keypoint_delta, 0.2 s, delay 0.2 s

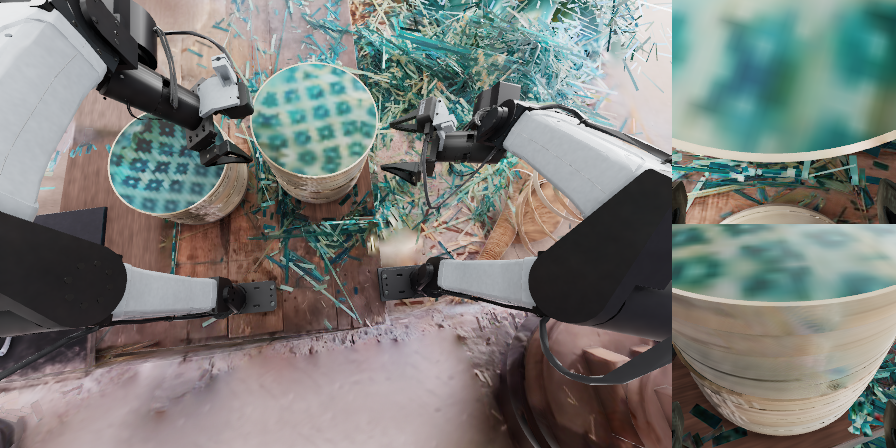R 135 416 243, -91 37 21, 22 -1 97, 98. L -170 400 249, 53 84 10, 21 -2 -98, 97. Camera 569, 4 98 18, 100 -4 0

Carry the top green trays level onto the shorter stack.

R500500500499500496501500504 L500502501500500496496500504
